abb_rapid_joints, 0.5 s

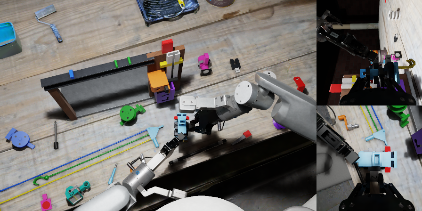R joints 71 71 -69 -117 42 56 52, 371 -171 183, 16 46 -87, 95 -32 0, 16. L joints -39 41 84 -115 45 11 8, 347 -114 178, 45 -90 1, 2 -1 -100, 16. Camera 119 34 1067, 37 -12 -92, -31 -95 0
T_ROB_R: MoveAbsJ [70.9,71.1,-68.8,-117.1,42.2,55.5,52.0], vmax, fine, tool0;
T_ROB_R: g_MoveTo 15.6;
T_ROB_L: MoveAbsJ [-39.2,41.1,84.1,-114.9,45.3,10.6,7.9], vmax, fine, tool0;
T_ROB_L: g_MoveTo 15.9;

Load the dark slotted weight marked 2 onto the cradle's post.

T_ROB_R: MoveAbsJ [69.5,71.0,-69.2,-117.2,42.0,54.6,50.4], vmax, fine, tool0;
T_ROB_R: g_MoveTo 0.0;
T_ROB_L: g_MoveTo 0.0;
